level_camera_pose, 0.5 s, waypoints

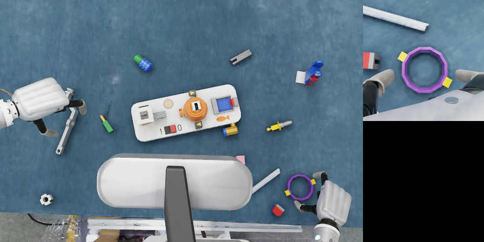R 349 1071 -31, -40 86 30, 61 0 79, 81, tips -4 75 143, -13 145 153, -14 79 81, -30 80 71, -46 83 61. L -273 899 136, 38 81 -44, 75 0 66, 70, tips 3 76 138, 18 140 150, 18 80 82, 34 81 71, 54 79 71. Camera 1120, 0 99 15, 100 0 0
R587768242460586530561500579081t500500500i500500500m500500500r500500500l500500500 L432725284538581456575500566070t500500500i500500500m500500500r500500500l500500500

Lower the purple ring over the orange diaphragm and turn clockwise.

R585776244461587531562500579087t500501500i500499500 L432725284538581456575500566076
